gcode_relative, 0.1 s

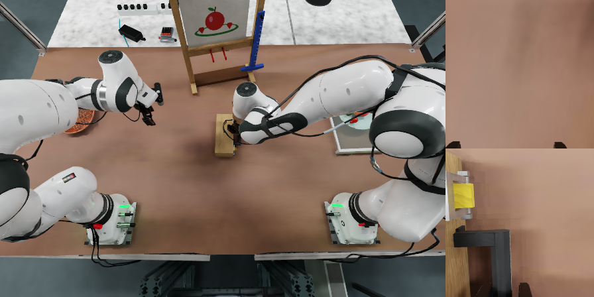R 359 -60 39, -1 -1 -100, -3 -100 1, 23. L 399 354 154, 0 0 -100, -97 -23 0, 71. Camera -58 18 928, 36 1 -93, 0 -100 -1

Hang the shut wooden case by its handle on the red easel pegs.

T1 G91 G1 X0.0 Y0.0 Z0.0 A0.0 B0.0 C0.0 S22.9
T2 G91 G1 X0.0 Y0.0 Z0.0 A0.0 B0.0 C0.0 S70.4
